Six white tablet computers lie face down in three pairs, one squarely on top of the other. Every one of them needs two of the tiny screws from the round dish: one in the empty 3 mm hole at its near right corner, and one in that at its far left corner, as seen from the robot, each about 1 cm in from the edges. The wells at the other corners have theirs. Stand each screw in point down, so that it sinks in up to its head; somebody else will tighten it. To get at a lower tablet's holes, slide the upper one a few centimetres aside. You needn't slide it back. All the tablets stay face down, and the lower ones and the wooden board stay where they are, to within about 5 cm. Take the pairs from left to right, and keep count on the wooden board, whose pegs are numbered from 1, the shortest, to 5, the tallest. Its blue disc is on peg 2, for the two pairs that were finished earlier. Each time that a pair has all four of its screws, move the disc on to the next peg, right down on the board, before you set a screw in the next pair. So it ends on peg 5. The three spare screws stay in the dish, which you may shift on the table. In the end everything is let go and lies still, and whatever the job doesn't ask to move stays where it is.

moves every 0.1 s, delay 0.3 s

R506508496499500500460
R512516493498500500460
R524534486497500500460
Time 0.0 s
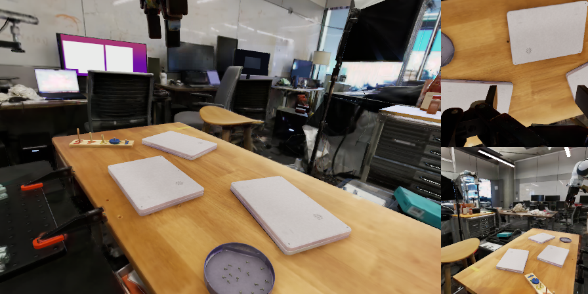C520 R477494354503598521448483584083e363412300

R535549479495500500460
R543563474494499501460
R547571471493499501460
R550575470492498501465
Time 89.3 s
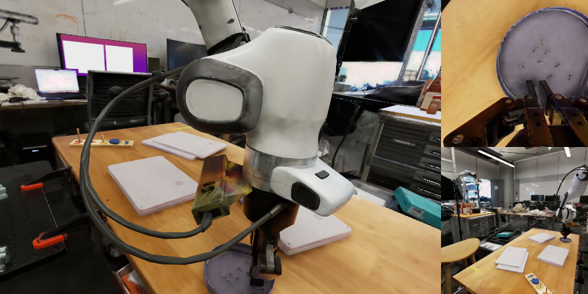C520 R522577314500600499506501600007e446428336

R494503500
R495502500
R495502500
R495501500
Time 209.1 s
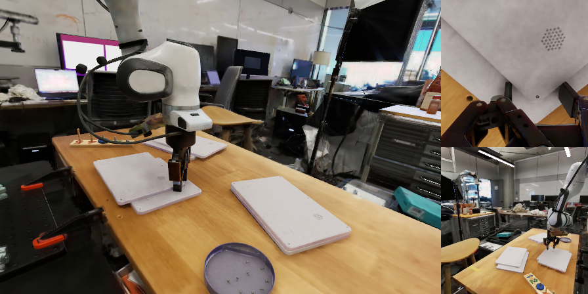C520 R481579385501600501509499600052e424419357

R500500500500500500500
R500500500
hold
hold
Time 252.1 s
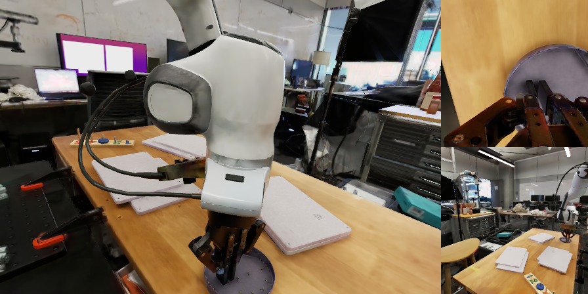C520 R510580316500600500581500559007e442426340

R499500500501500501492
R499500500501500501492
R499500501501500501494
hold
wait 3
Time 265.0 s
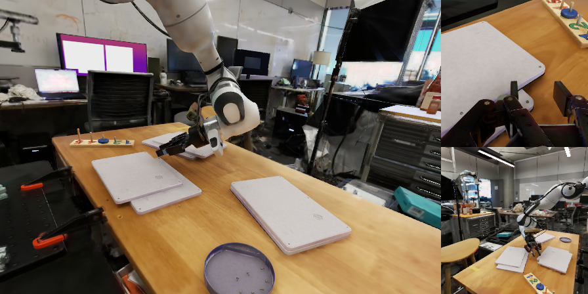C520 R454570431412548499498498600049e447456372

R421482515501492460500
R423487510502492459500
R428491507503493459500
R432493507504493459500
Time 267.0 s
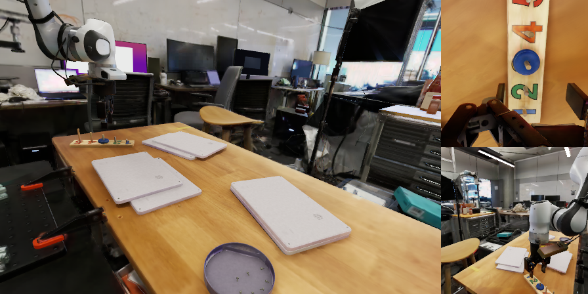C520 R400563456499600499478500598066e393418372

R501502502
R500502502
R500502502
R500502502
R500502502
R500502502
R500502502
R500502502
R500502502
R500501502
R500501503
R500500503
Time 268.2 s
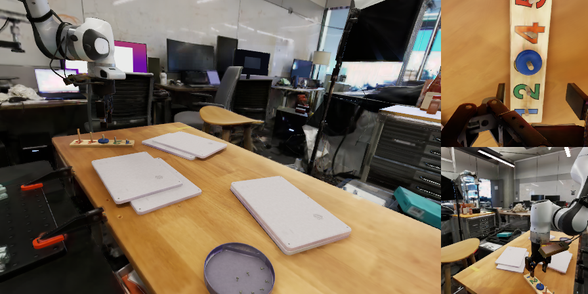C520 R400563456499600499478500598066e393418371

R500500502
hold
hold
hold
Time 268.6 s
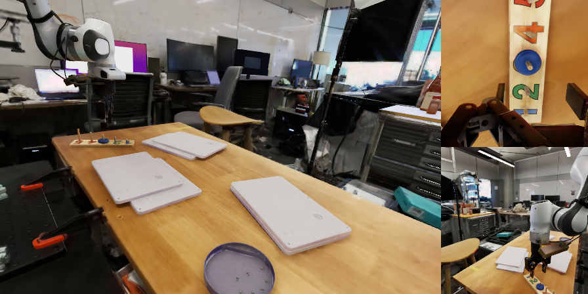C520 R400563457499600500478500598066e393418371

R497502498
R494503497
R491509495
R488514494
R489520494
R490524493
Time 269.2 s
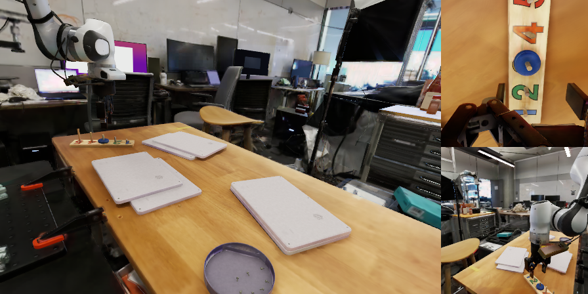C520 R400564456499600499478501598066e393419372

R493524493
R495522494
R496518495
R497514496
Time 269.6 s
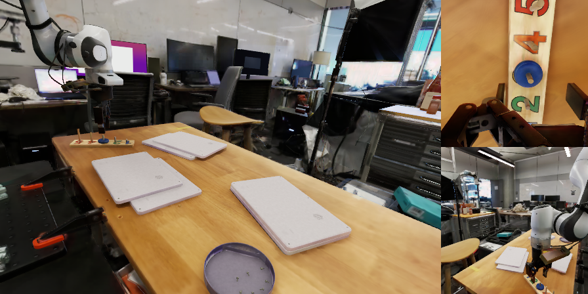C520 R397570456499600499476501597066e393421375

R497511497
R497508498
R497506499
R497505499
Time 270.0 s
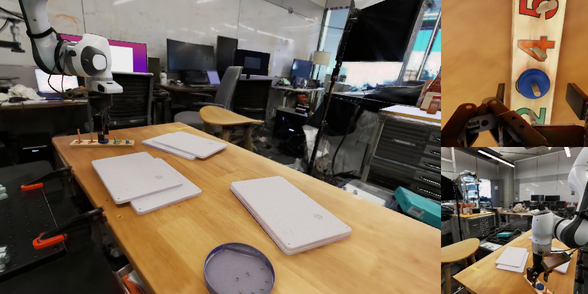C520 R397575455499600499476501597066e393424378

R497503500
R497501500
R498500500
R498500500
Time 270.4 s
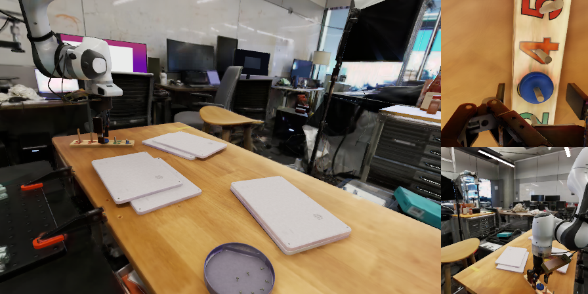C520 R397577455499600499476501597066e393425380

R498500500
R498500500
R498500500
hold
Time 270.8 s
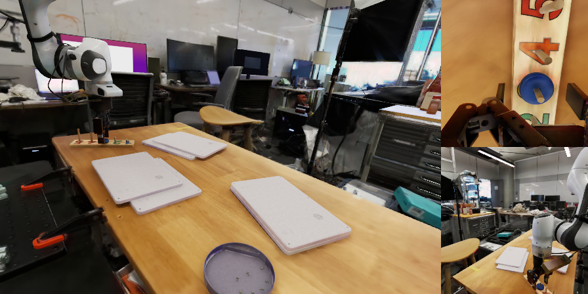C520 R397577455499600499477501597066e393425380

hold
hold
hold
R500500499500500499460
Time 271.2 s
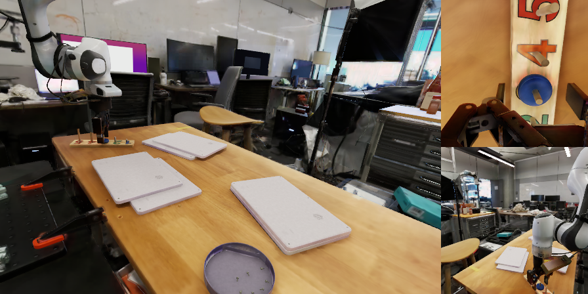C520 R396577455499600499478500598066e392425380

R500500499500500499460
R500500499500499500460
R501500499500499500460
R502500499500500500460
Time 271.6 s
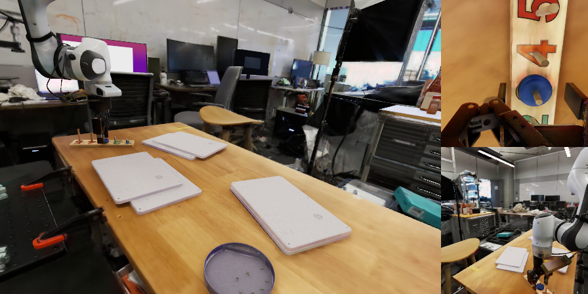C520 R396577455499600499478500598054e392425380

R502500499500500500462
R502500499500500500462
R502500499500500500462
R502500499
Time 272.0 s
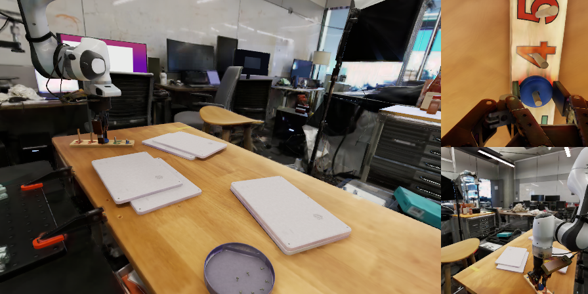C520 R396577455500600499478500598038e392425380

R502500499
R501500499
hold
R500498498
R500497498
R500494497
R500491497
R500489497
R500486497
R498484497
R498482497
R498481496
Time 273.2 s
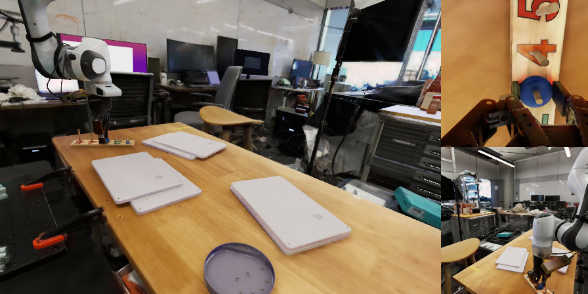C520 R397577455500600500479500598038e392424379

R498481495
R498481495
R498482495
R497482495
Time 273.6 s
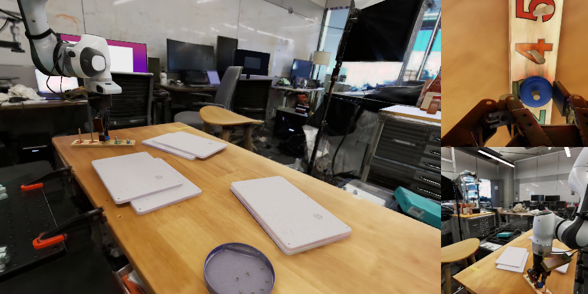C520 R397574456500600501479499598038e392423378

R497482496
R497477495
R497472495
R497475495
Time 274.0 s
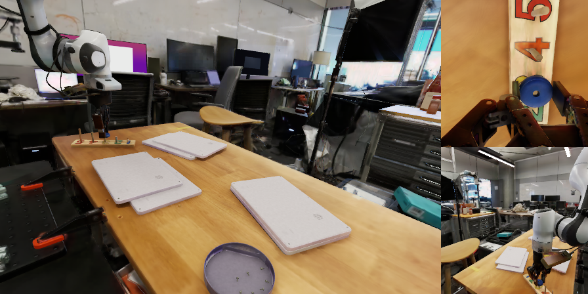C520 R397571456500600501479499598038e392421376

R497480494
R497486493
R497491493
R497493493
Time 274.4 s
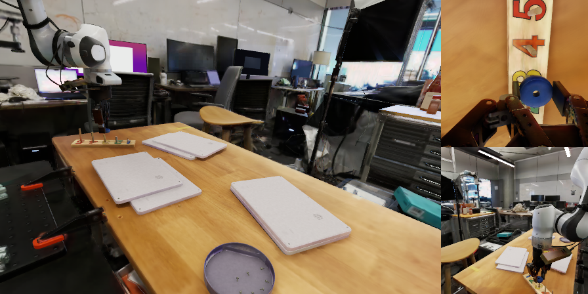C520 R397567456500600501479499598038e392420373

R497493494
R497493496
R497494498
R497496499
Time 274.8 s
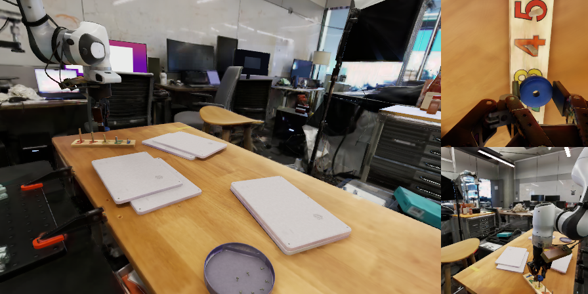C520 R397566455500600500479500598038e392419372

R497499499
R498501500
R499502500
R499502501
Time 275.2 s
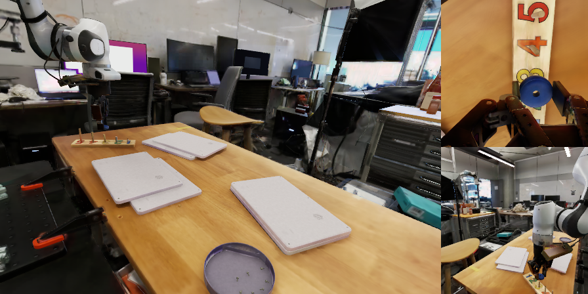C520 R397564455500600500478500598038e392418371

R499501501
R499501502
R500501502
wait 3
R500501502
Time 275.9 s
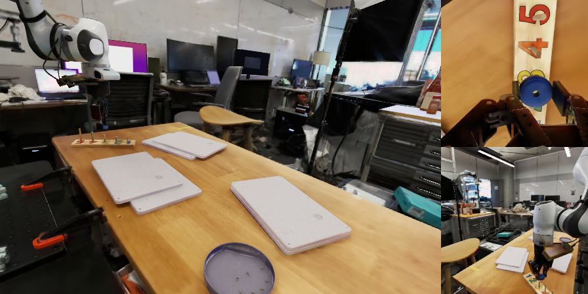C520 R396564454500600499478501598038e392418371

R500501502
R500501502
R500501502
R500501502
R500501502
R495499501
R489497500
R482497499
R478497497
R477498496
R479499495
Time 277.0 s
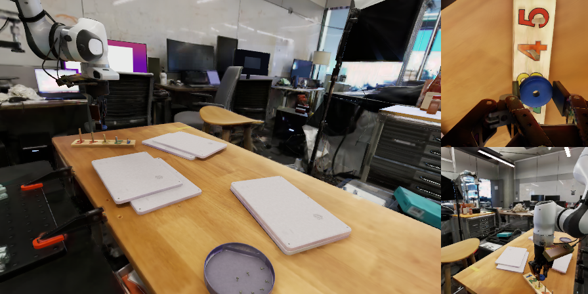C520 R394564454499600499477500597038e391418371

R486500495
R492501495
R497503495
R499504495
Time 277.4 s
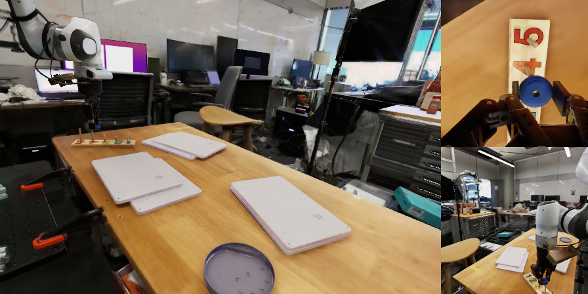C520 R388564454499600499476500597038e390418371

R499505495
R499505496
R499505497
R499505498
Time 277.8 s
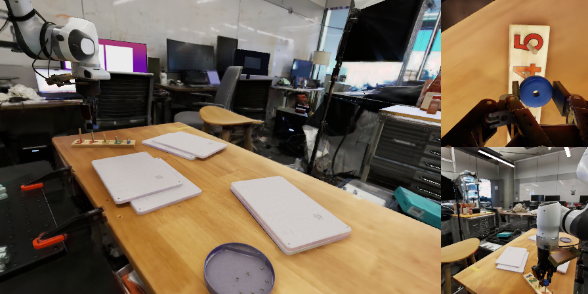C520 R387564454499600499476501597038e389418371

R499504498501502499490
R499504498501502499490
R499504498501502499490
R499504498501502499490
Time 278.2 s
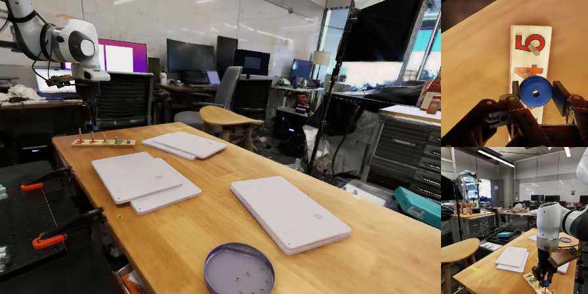C520 R387565454499600499476501597038e389418371

R499504498501502499490
R499503498501502499490
R499503498501502499490
R499503498501502499490
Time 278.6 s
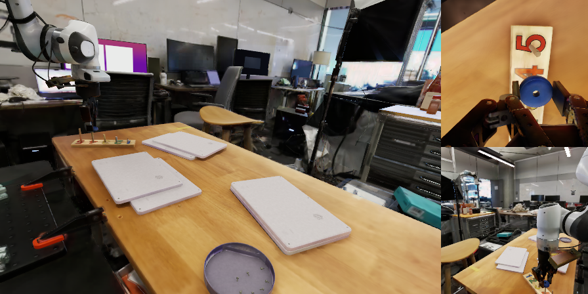C520 R387566454499600499476501597038e389418372

R499503499501502499490
R499503498
R500503498
R501502499
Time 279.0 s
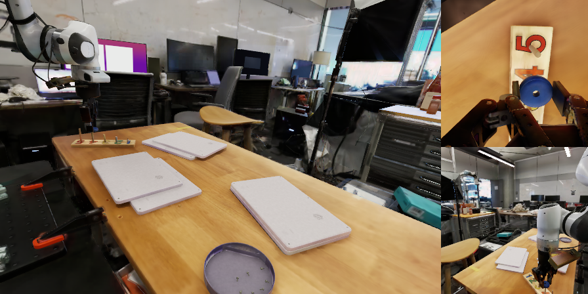C520 R387567454499600499476501597038e389419372

R501502499
R501502499
R501503499
R501503499
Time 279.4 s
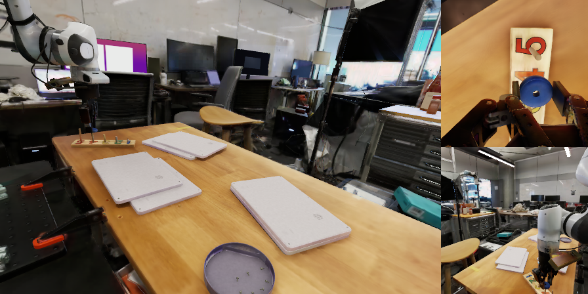C520 R386568453499600499477500597038e389419373

R501504499
R501504499
R501503499
R501502499
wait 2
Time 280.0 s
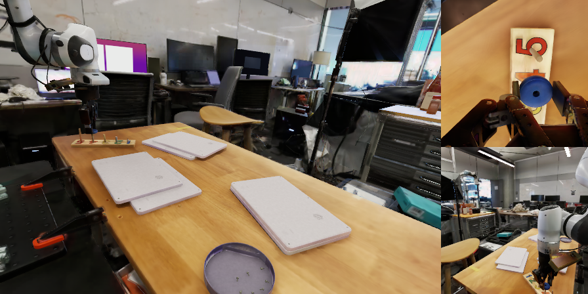C520 R386569453499600499477501597038e389419373

hold
R502500499
R502500499
R502500500
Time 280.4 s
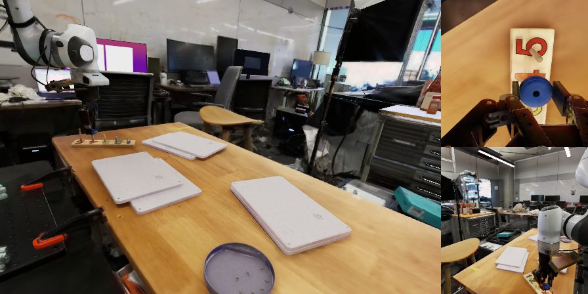C520 R386569453499600499478500597038e389420373

hold
hold
hold
hold
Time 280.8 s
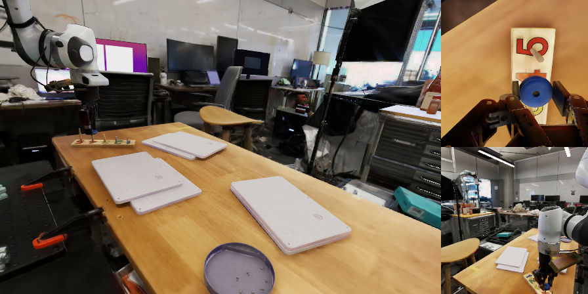C520 R387569453499600499478500597038e389420374

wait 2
R500502500
R500504500
R500507500
R500510500
R500512500
R500513500
R500513501
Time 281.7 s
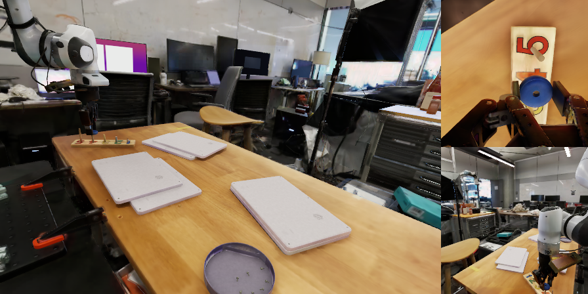C520 R387570453500600500477500597038e389420374

R500513501
R500512502
R500512502
R500511503
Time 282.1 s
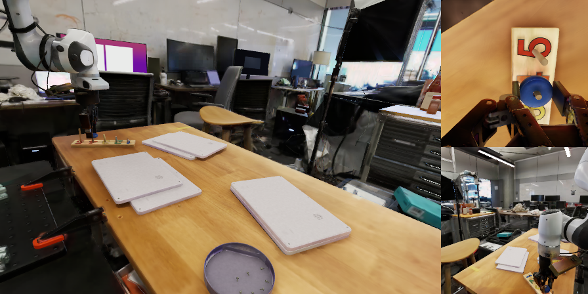C520 R387573453500600500477500597038e389421376

R500510503
R500508504
R500506504
R500504504500500500529
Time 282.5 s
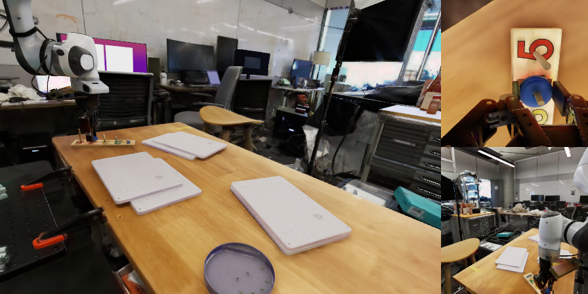C520 R387576452500600500477500597038e389423377

R500503505500500500529
R500503505500500500529
R500503505500500500522
R500503504500500500513
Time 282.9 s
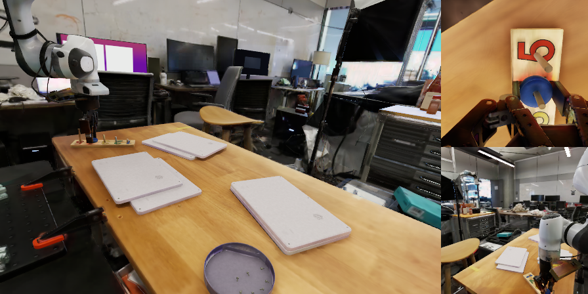C520 R387577452499600500477500597044e389423378

R500502503500500500505
hold
hold
hold
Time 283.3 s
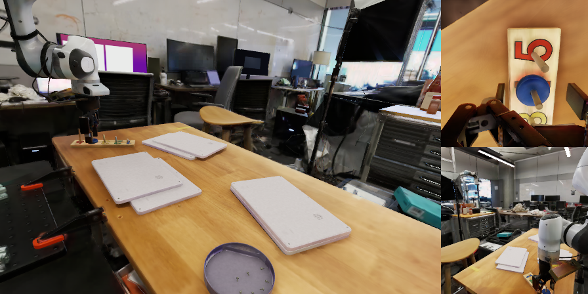C520 R387577453500600500477500597067e389424379

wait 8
R500494499
R500490499
R500485499
R500481498
R500478497
R500477495
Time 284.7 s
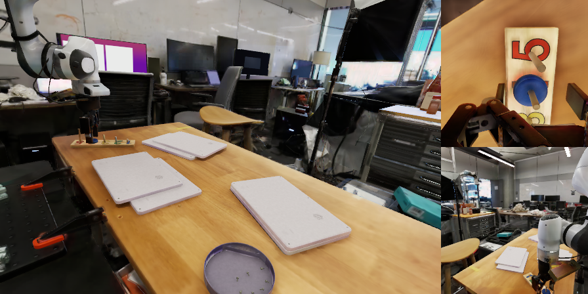C520 R387577454500600500477500597067e389424379

R501476493
R501475491
R520474473
R538473454
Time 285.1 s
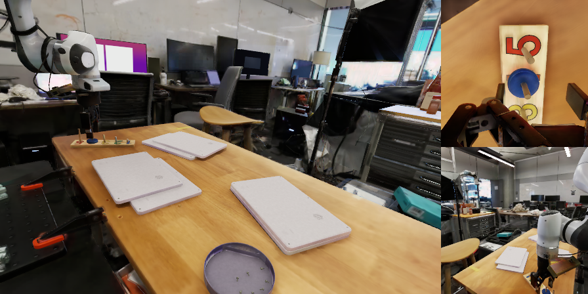C520 R387572455500600501477499597067e389421376

R555475438498499500460
R565477428499498501460
R566480425499497501460
R564482426501497502460
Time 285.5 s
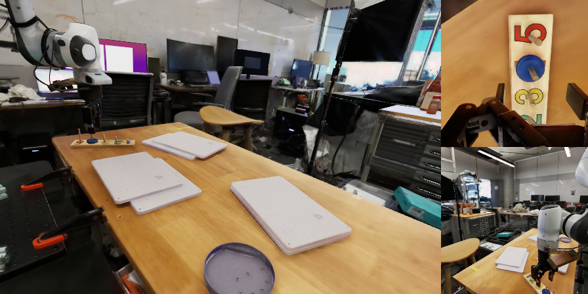C520 R395567449501600500479500598064e391417369

R561485428501496502463
R560487430502496502472
R559489431502497502481
R559490433503497501491
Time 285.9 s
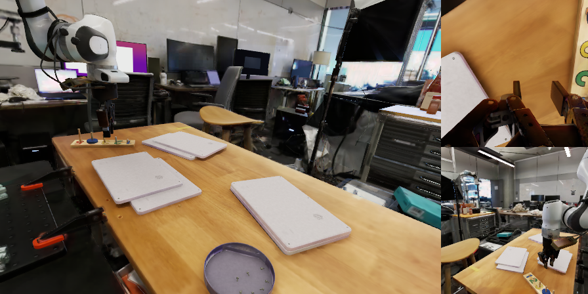C520 R414563432501600498478502598031e396411359

R558491434503497501500
R558492435503497501500
R559493435502496501500
R560493436502496501500
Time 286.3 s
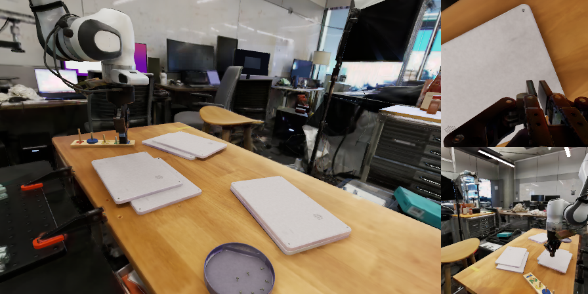C520 R437562410501600498477502597007e400408348

R561495437502496501500
R560496437502496500500
R560497438502496501500
R562498440502497501500
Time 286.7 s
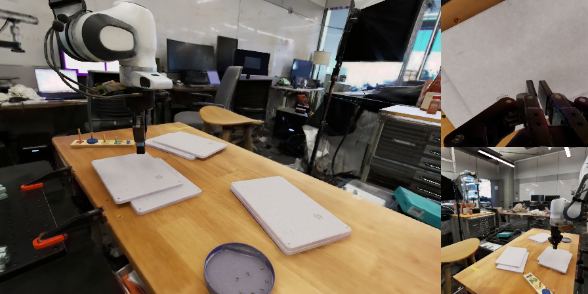C520 R456561391500600498476502597007e404407341

R564500442502497501500
R566503442501497501500
R566507441500496501500
R567509441500496502500
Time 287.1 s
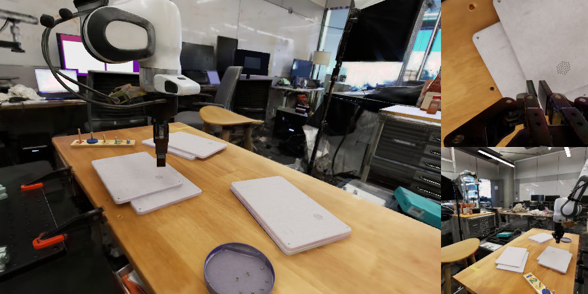C520 R475560372501600500474500597007e409407338

R568512441499496502500
R568514441500496502500
R568517441500496502500
R568519442500496503500
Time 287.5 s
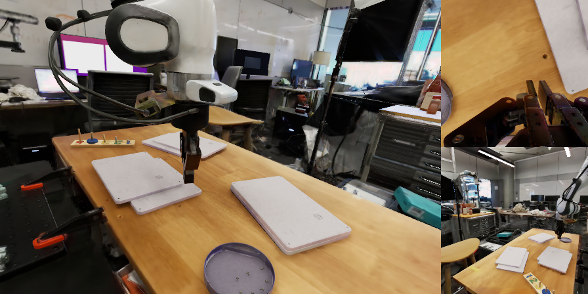C520 R494560354502600500473500596007e417410339

R563522449501497503500
R560524455501497503500
R550528465502497502500
R543530472502497502500
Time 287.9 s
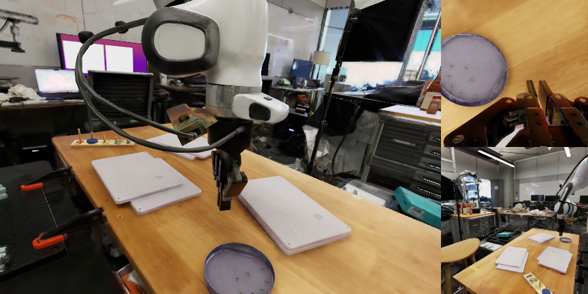C520 R513563335501600498472502596007e429416341

R531530483503497502500
R522529491503497502500
R513522498504498501500
R508514502504498501500
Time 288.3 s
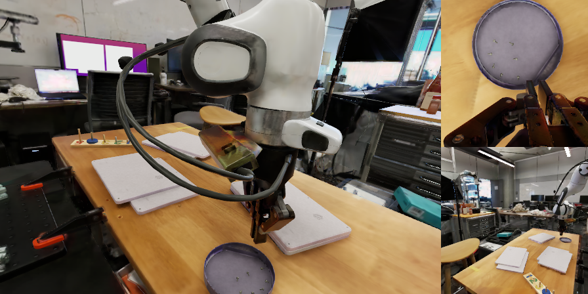C520 R525568324501600497471503596007e439424341

R505508504504498501500
R504504504504498500500
R503502504504499500500
R502503503504499501500
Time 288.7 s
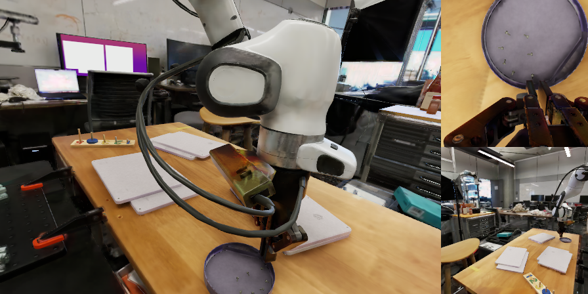C520 R528574322500600496470503595007e445429341

R501502501503499501500
R501502500
hold
hold
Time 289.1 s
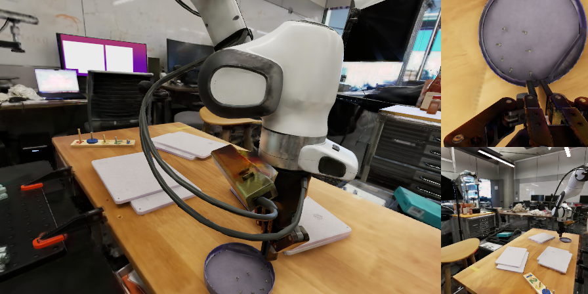C520 R529574323500600499470501595007e445429341

R499501502
hold
hold
hold
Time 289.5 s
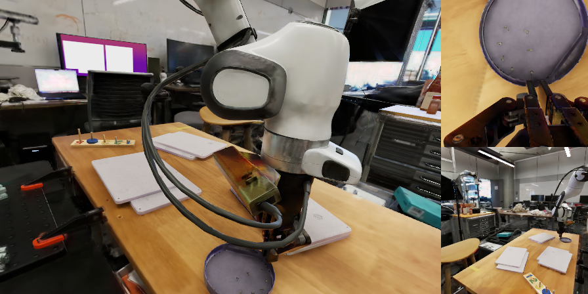C520 R529574323499600500469500595007e446429340

hold
R495499497
R489499495500502500500
R485500493
R482501491
R485501492
R489501493
R493501495
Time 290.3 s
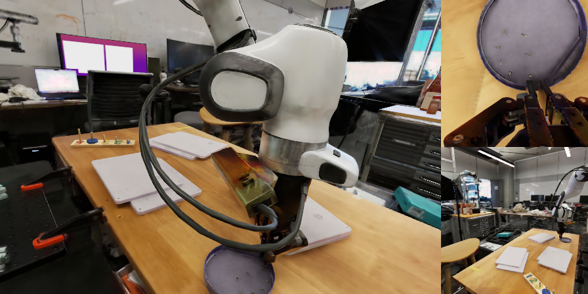C520 R527576323498600500470499595007e446430340

R495502497
R496503497
R497504498
R497505498
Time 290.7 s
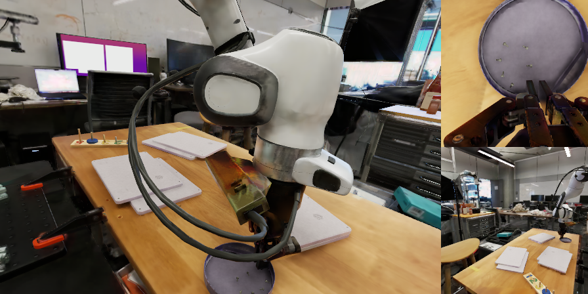C520 R525577321497600501471499596007e446430340

R497506497
R498506497
R498505497
R498504497
